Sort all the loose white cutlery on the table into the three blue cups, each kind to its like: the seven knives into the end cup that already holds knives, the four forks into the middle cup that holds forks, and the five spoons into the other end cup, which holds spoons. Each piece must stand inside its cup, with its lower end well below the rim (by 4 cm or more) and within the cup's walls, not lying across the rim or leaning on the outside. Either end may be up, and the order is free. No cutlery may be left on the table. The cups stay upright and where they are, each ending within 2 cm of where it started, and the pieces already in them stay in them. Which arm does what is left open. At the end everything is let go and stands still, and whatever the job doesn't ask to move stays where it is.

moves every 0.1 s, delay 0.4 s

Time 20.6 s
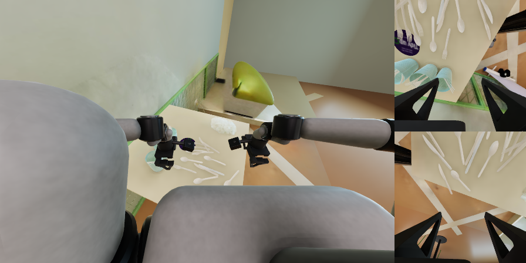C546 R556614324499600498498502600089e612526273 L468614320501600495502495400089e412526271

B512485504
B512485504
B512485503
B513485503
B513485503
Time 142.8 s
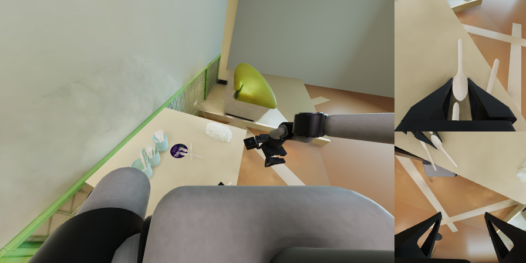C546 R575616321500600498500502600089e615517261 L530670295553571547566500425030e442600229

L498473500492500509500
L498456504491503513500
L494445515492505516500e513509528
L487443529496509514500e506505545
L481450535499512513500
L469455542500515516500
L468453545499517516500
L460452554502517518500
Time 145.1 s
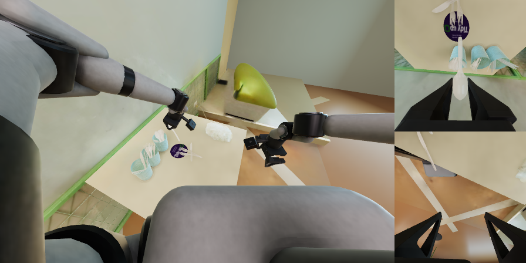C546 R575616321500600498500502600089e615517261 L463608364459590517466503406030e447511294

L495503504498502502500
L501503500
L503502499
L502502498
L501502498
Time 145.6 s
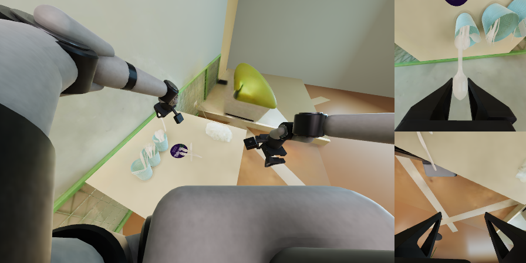C546 R575616321500600498500502600089e615517261 L450604380447581523452494412030e451512297

L501501498
L501501499
hold
hold
hold
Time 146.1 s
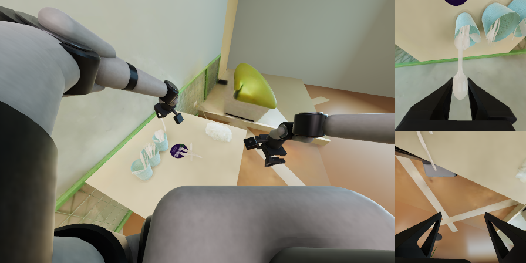C546 R575616321500600498500502600089e615517261 L450604380447581523452494412030e451513297

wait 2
L489508494499503503500
L479515489498505506500
L477532486498506507500
L481543487500506507500
L489545489500503504500
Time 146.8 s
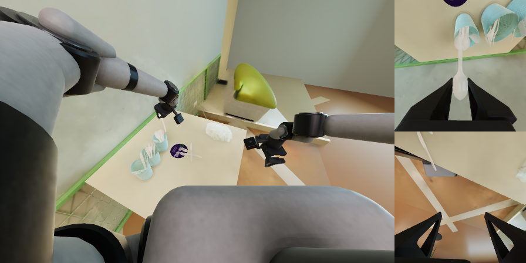C546 R575616321500600498500502600089e615517261 L450604380447581523452493413030e452513297

L499540493
L502532498
L501529499
L500526499
L501525498
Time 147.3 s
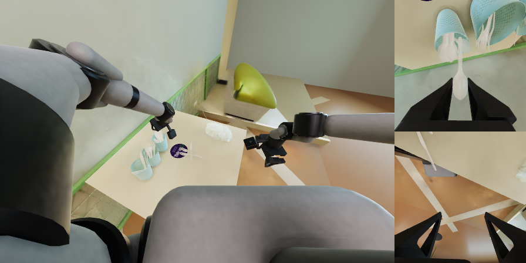C546 R575616321500600498500502600089e615517261 L440623372439576523447483417030e450521299

L502513500501501499514
L502503502501501499514
L501499503501501500509
L501498504
L500498504
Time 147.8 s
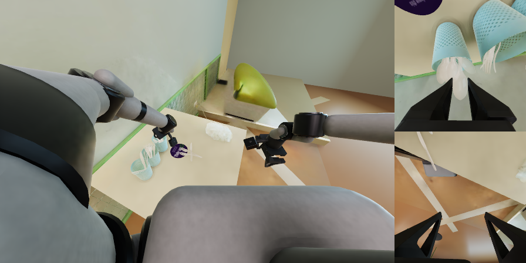C546 R575616321500600498500502600089e615517261 L440636370439576524447483417032e451530302

L500498503
L500498503
L500499502
hold
hold
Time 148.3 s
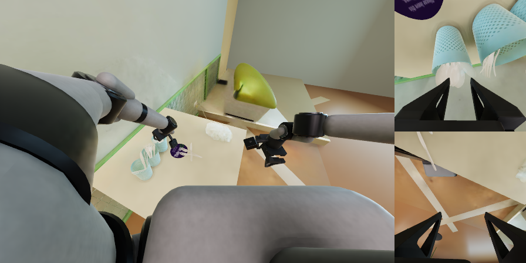C546 R575616321500600498500502600089e615517261 L440637370440576524447483417043e451531302

hold
L503486499500502499500
L506472498500503499500
L514467495499507497485
L517471489497510496485
L528491482495514495493
L536506479495516494500
L547520475494520493500e493502497
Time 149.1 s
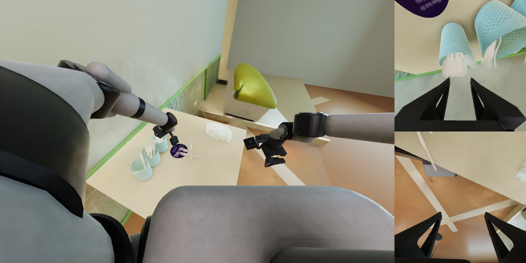C546 R575616321500600498500502600089e615517261 L444630371442577528442485420039e450526301

L553529470492524492500e493509500
L555535468491525491500
L556535469492525491500
L554537471493524492500
L551540471492523492500
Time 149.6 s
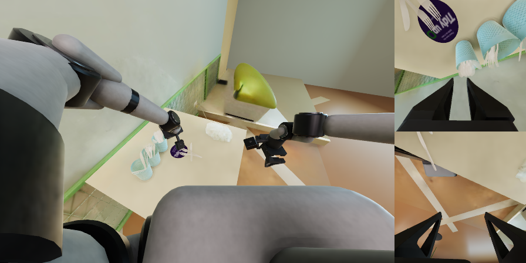C546 R575616321500600498500502600089e615517261 L462628363460584538419487443027e449518297

L536543478493519493500e502534508
L522545485495515495500e500539506
L509538489496507497500
L504529492498502499500
L505515494
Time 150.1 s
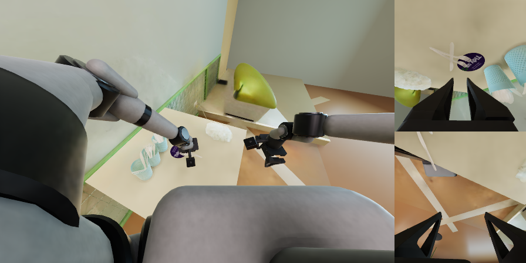C546 R575616321500600498500502600089e615517261 L489645351490592538401496484027e451527301

L504506497
L502501499
hold
L500510506
L500519513
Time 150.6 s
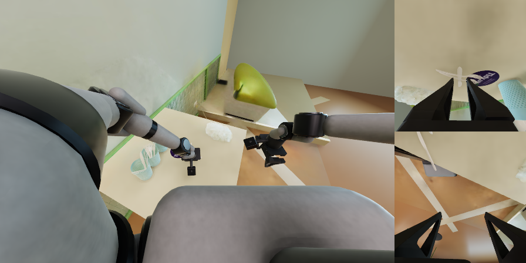C546 R575616321500600498500502600089e615517261 L493659347497594535400500494027e452539303

L500523507
L505522496498502499500
L505516494
L503510497
L502505498499500500481
L503502498499500500481
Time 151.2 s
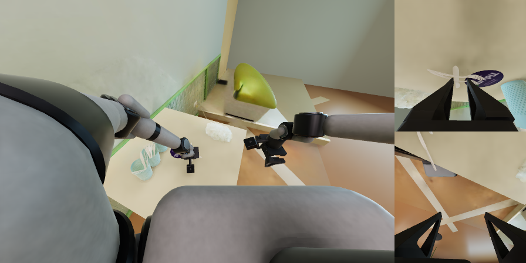C546 R575616321500600498500502600089e615517261 L491665352497593537400499494027e454544304

L503501498499500500492
L502501499
L501501499
L501501498
L500502498
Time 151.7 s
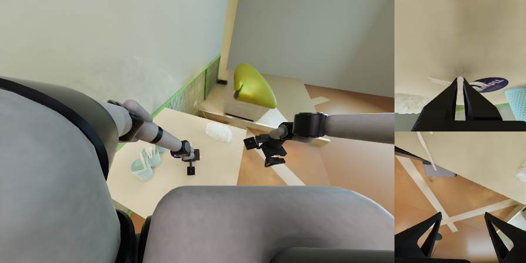C546 R575616321500600498500502600089e615517261 L492668351497593536400499495011e455547304

L501501498
hold
hold
hold
L500487500495500499500
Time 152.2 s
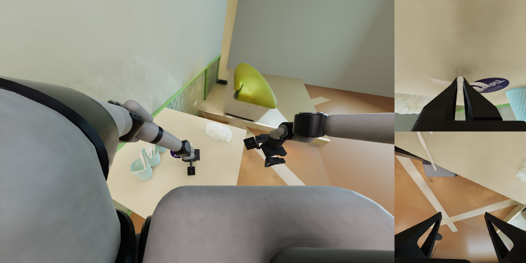C546 R575616321500600498500502600089e615517261 L492668351498593535400499495011e456547304

L500474499490500499500
L496454501484495496500
L490440506481489494500
L482433506483481490500
L477435501484474486500
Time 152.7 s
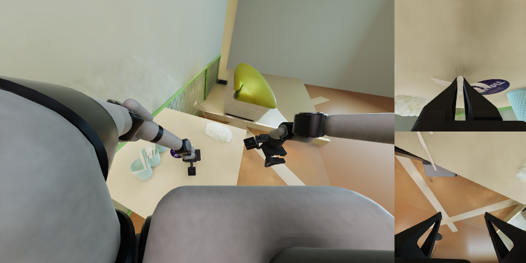C546 R575616321500600498500502600089e615517261 L494666349499596529400500496011e455545304

L471439495484472485500
L468440496485472486500
L470447494486475487500
L472451496489478489500
L470460493489479489500
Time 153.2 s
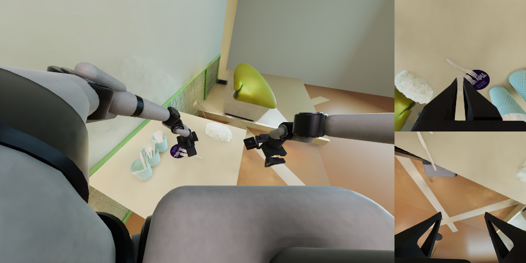C546 R575616321500600498500502600089e615517261 L491637348516599498407514466011e446527299

L468464491489480489500e474491470
L459468490488478489500e473495468
L455470487487477487500
L448479482485476487500
L445483482485476487500
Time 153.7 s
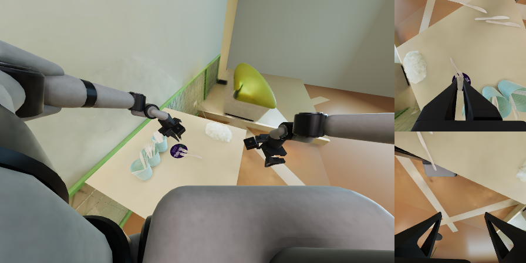C546 R575616321500600498500502600089e615517261 L478612344542590486433520428011e432517286

L441487481485475487500
L441489480484474486500
L446494482486477487500
L451497484488480489500
L465500487492486493500
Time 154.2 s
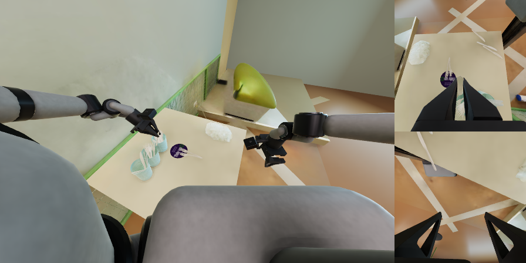C546 R575616321500600498500502600089e615517261 L457598338567573487471510405011e422516272

L475500490495492497500
L487499496497497499500
L494499499
hold
hold
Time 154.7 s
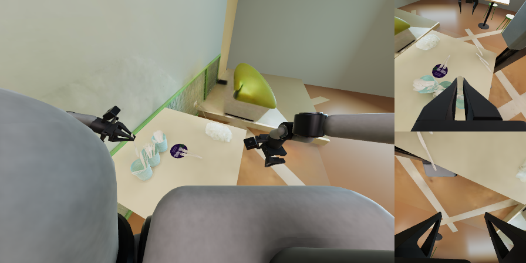C546 R575616321500600498500502600089e615517261 L435596330582557499503493400011e417518263

hold
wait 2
L503513503497495497500
L507527507494491494500
L507547503494492495500
L507556499497496496500
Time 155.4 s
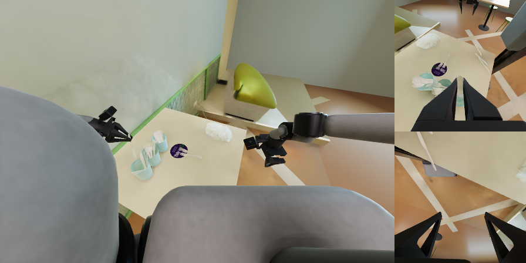C546 R575616321500600498500502600089e615517261 L433595330582557499505492400011e417519263

L504550496499498498500
L503542496
L502534497
L502531499
L503528499
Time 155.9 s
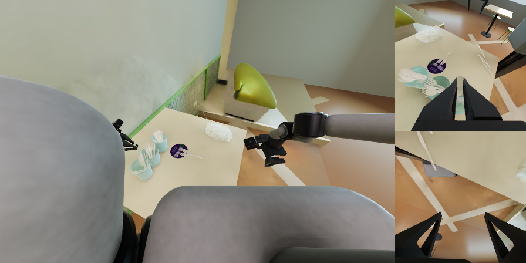C546 R575616321500600498500502600089e615517261 L434613330586551503514483402011e416529269

L503527497
L503516498500501499514
L503505500500501500514
L503500501501501500509
L502499502
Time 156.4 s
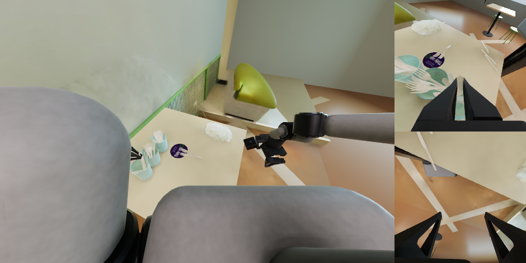C546 R575616321500600498500502600089e615517261 L433629328586551505515483403011e417541274

L502500501
L502500501
L502500501
hold
hold
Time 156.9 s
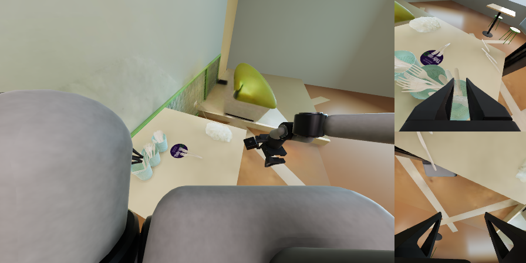C546 R575616321500600498500502600089e615517261 L433632327586550505515483403024e418544275

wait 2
L498487500
L496475500500501502500
L497469504501502505510
L498470508502502507510
L513484516503504508506
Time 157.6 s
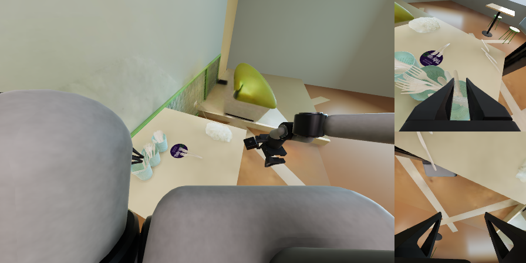C546 R575616321500600498500502600089e615517261 L434631328587550504514483402024e418543274

L524497521503505509500
L540512526503507510493
L550520530503509512493
L553526533504510513500
L552528534505510514500
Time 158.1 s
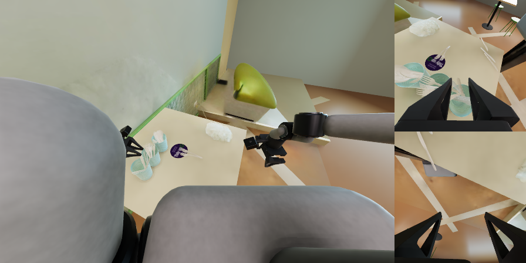C546 R575616321500600498500502600089e615517261 L437620332581559501510488401034e418532274

L548535531504510514500
L543540528503510514500
L538545526503509514500e531530529
L537548523504509513500e533534526
L527549511502507510500
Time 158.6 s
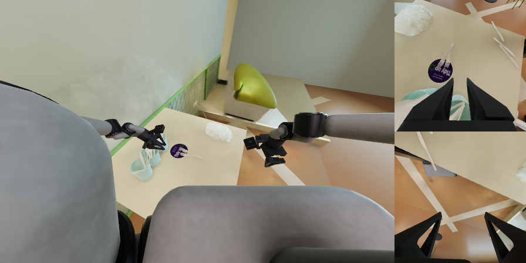C546 R575616321500600498500502600089e615517261 L458631345566574494497495400027e426533285

L517547504501505508500
L508535503500502504500
L503525501
L501513498
L501506497
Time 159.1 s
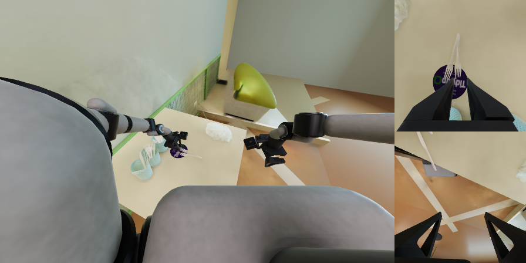C546 R575616321500600498500502600089e615517261 L476654358543590490480499402027e444547300

L500501499
L501501499
hold
hold
L500511499
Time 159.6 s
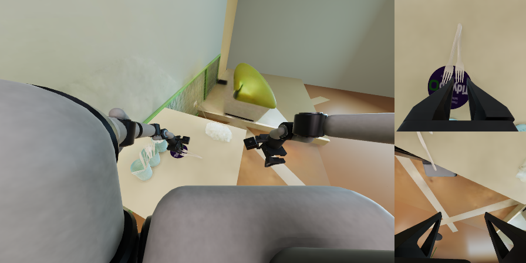C546 R575616321500600498500502600089e615517261 L477662359541591491479499402027e450554302

L499522499
L501523496
L504517494
L504509497
L502507498
L501504499500499500486
L501503497500499500486
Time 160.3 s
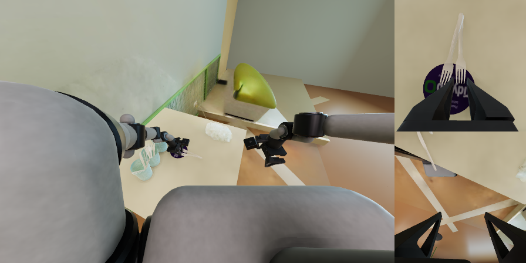C546 R575616321500600498500502600089e615517261 L476669360541591491480499402027e454560303

L500502498500500500493
L497502500500499501494
L497502499500499501495
L498501499500499500495
L497501500500499500505
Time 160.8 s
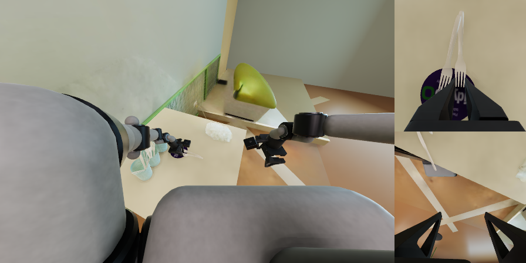C546 R575616321500600498500502600089e615517261 L478670359541591491479500402019e457562303

L498501500
L499502498
L499502499
hold
L499501499
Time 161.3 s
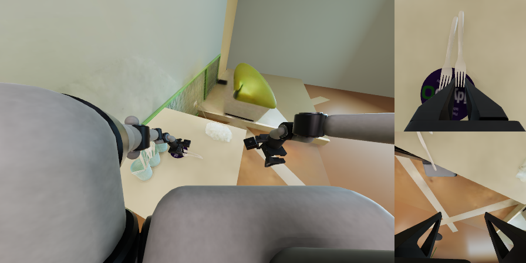C546 R575616321500600498500502600089e615517261 L478670360541591491479500402019e457561303

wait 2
L501489499501500508500
L503478499503500515500
L504462501505502524500
L505451508508501530500
L506438513509502531500
L510436509508503529500
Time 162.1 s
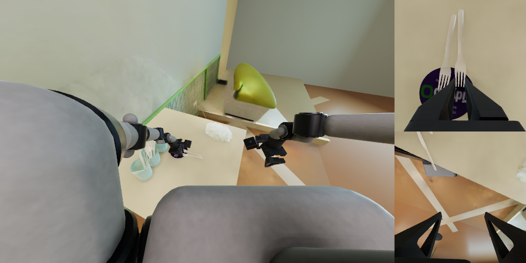C546 R575616321500600498500502600089e615517261 L478669358534594491480498402019e456557303

L500437505505503524500
L489438502503503519500
L472438502503502519500e503457489
L464438502502501520500e501459486
L458443500502502520500
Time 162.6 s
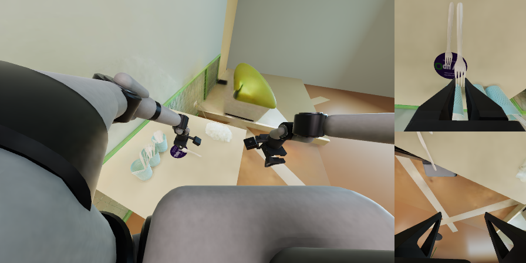C546 R575616321500600498500502600089e615517261 L477649358487599501481498402019e458533305

L455445499503502521500
L451449498503501521500
L450453498502502520500e493477484
L454463497501502517500e487485486
L456472494501500514500
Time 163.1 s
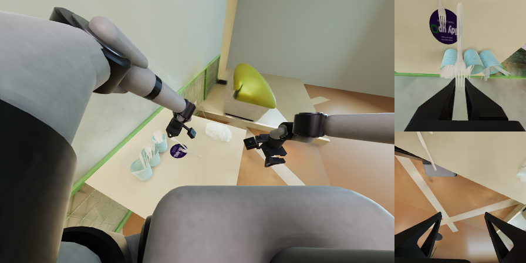C546 R575616321500600498500502600089e615517261 L464621357454589506478495403019e462513300

L466481495501500509500
L479486498501500505500
L491491500e490498495
L498495500e491500497
L500498498
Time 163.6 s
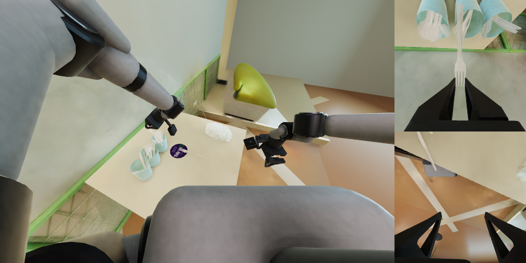C546 R575616321500600498500502600089e615517261 L438601356427568510478491403019e459503294

L501501497
L501499498
L501498499
L501498500
hold
